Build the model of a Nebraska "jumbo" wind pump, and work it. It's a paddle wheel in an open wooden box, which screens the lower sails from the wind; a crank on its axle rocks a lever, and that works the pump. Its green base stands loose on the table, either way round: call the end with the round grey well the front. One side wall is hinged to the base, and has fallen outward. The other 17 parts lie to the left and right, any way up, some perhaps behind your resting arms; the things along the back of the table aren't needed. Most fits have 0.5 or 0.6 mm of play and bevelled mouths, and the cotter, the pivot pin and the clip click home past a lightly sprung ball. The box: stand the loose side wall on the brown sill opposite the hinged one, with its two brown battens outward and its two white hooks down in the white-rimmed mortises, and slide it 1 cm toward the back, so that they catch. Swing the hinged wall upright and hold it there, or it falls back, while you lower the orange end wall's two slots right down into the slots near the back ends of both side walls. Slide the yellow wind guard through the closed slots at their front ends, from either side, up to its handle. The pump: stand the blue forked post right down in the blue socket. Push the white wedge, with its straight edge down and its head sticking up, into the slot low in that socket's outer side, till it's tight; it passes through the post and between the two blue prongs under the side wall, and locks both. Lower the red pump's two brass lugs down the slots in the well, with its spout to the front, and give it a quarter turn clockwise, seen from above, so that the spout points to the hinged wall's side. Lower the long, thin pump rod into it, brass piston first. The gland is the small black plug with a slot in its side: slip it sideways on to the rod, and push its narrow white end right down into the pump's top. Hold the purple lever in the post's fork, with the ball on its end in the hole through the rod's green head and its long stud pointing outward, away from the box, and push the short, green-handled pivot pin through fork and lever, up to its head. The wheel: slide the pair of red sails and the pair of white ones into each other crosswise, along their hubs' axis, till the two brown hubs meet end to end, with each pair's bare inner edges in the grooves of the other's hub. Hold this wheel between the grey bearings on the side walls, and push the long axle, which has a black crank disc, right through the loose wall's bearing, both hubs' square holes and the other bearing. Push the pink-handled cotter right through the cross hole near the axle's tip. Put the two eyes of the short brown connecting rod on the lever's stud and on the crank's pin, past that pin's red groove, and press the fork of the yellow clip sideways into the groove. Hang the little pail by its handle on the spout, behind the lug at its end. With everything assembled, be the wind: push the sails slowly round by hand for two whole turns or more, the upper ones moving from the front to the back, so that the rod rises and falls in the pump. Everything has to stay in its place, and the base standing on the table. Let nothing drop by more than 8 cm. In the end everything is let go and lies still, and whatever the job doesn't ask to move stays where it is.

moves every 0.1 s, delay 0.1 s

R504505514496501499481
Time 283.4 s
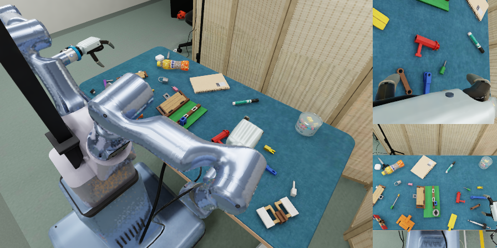C548 R542644373503578563556447564096e517583295 L395640499556580522539451578100e338573446

R508510527493502499481
R507510537493501500492
R504506524496501501500
R503507524495501501482
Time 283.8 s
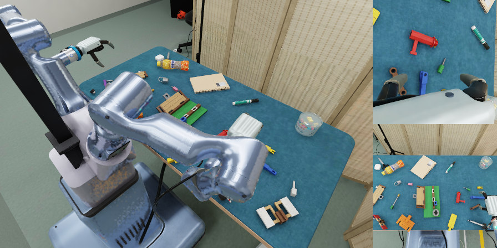C548 R545647383505583555556452567077e520583302 L395640499556580522539451578100e338573446

R505512528491502499482
R503512537491501499493
R501507525495501501500
R500508524495501501482
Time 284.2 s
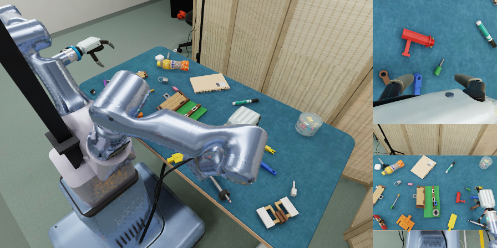C548 R546651393508588546557458571064e522585310 L395640499556580522539451578100e338573446

R502514528491502499481
R499515537490502499492
R498509524494502500500
R496510524493502501482
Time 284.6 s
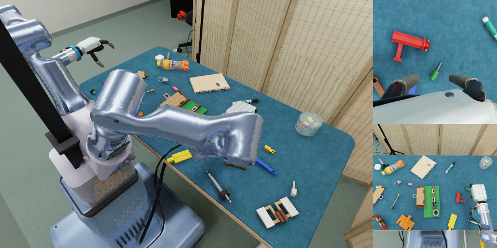C548 R547656404512594533559467574040e524587323 L395640499556580522539451578100e338573446

R497516527488503499482
R493514532490502499493
R489516529489502499484
R488519528486504499484
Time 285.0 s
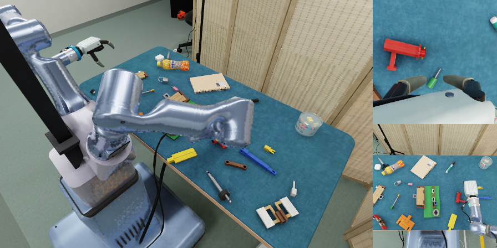C548 R545663415516598514561479576011e522590337 L395640499556580522539451578100e338573446

R487514524490503500495
R483515520490503500495
R481520517486504498494
R481515516490502499500
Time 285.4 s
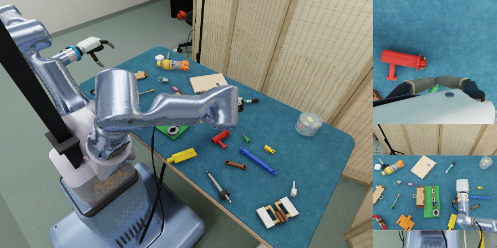C548 R540669421518598498564490576000e517593350 L395640499556580522539451578100e338573446

R478516512491502499500
R480519507488503498500
R476518509490502500500
R487517505496501500500
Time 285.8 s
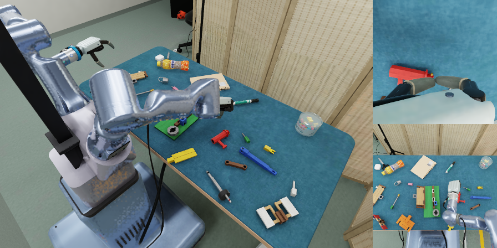C548 R532677426520597483566500575000e508598362 L395640499556580522539451578100e338573446

R497518502
R499519500
R499515500
R499512499
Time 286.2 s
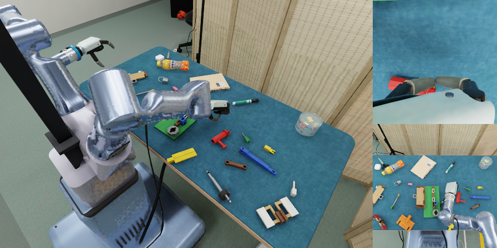C548 R532683426520596482566500575000e503602364 L395640499556580522539451578100e338573446

R499510499
R499510499
R499509500
R500509500
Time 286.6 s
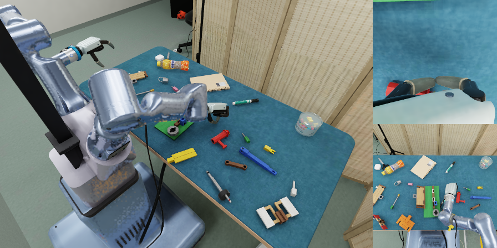C548 R532686426520596482566500575000e502603364 L395640499556580522539451578100e338573446

R500508500
R499505499e497499504
R499503499e499497504
hold
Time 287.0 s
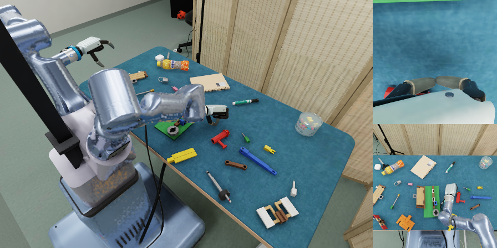C548 R531688426520596482566500575000e501604364 L395640499556580522539451578100e338573446

hold
hold
R500502501
R500504501
R499506500
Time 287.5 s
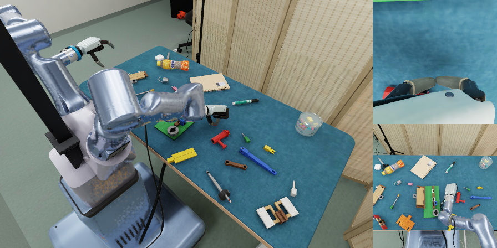C548 R532689426520596482566500575000e500604365 L395640499556580522539451578100e338573446

R498507500
R499505500
R498503500
hold
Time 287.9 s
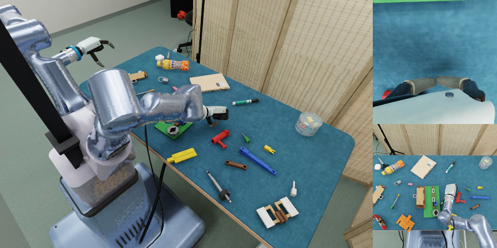C548 R532690426520596482566500575000e499605365 L395640499556580522539451578100e338573446

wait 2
R500502500
R500504500
R499503500
R499502499
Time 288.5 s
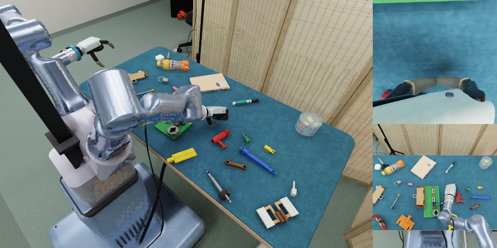C548 R532691426520596482566500575000e498606365 L395640499556580522539451578100e338573446

hold
hold
R500502500
R500504500
R499503500
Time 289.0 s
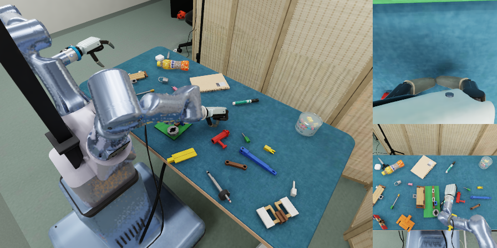C548 R532692426520596482566500575000e498606365 L395640499556580522539451578100e338573446

hold
hold
hold
R500502500
R500504500
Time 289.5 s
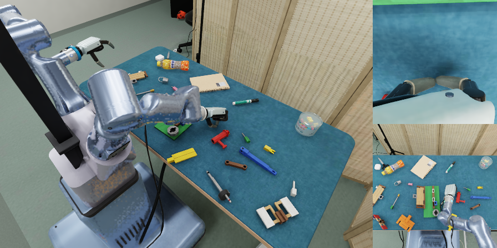C548 R532693426520596482566500575000e497607365 L395640499556580522539451578100e338573446

R500503500
hold
hold
hold
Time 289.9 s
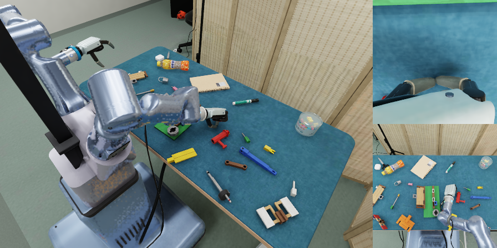C548 R532693426520596482566500575000e497607365 L395640499556580522539451578100e338573446

R500502500
R500504500
R499503499
hold
hold
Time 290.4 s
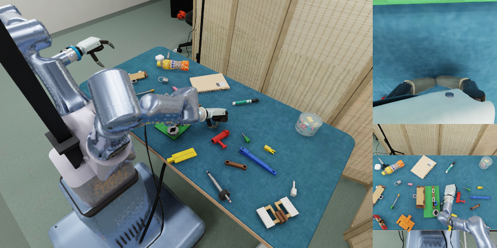C548 R532694426520596483566500575000e496608365 L395640499556580522539451578100e338573446

hold
R499502500
R499503500
R499503500
R499503500
R499503500
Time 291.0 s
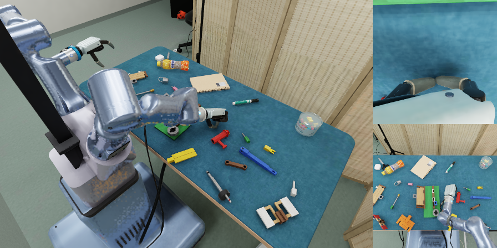C548 R532694426521596483566499575000e497607365 L395640499556580522539451578100e338573446

R499503500
R499503500
R499503500
R499503500
R499503500
R499503500
R499503500
R499503500
R499503500
R499503500
R499480500
R499457500
R504464500
R505485501
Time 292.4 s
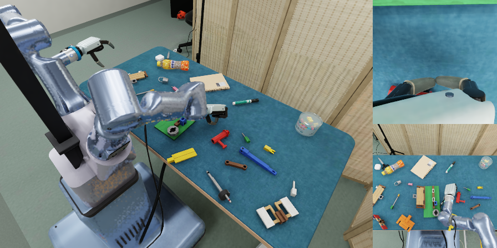C548 R532683426520596483566500575000e502602365 L395640499556580522539451578100e338573446

hold
hold
hold
Re501510490
Re500521480
